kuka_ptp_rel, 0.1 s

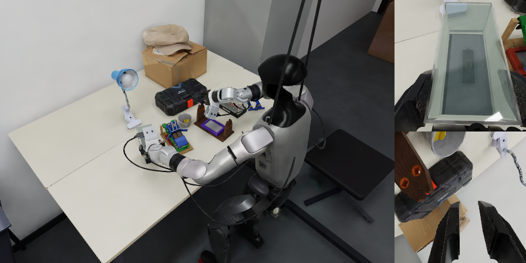R joints -72 -32 65 -7 -66 24 63, 399 6 146, 82 21 -53, 19 78 60, 21. L joints -37 61 -21 26 -49 23 -30, 402 275 64, 77 -35 -53, -41 -91 0, 68. Camera -321 718 961, 50 -50 -71, -70 -71 0

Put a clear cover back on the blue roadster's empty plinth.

R: GRIP(20.9)
L: PTP_REL {A1 0.03, A2 0.08, A3 0.00, A4 -0.04, A5 -0.06, A6 0.05, A7 -0.01}
L: GRIP(26.7)
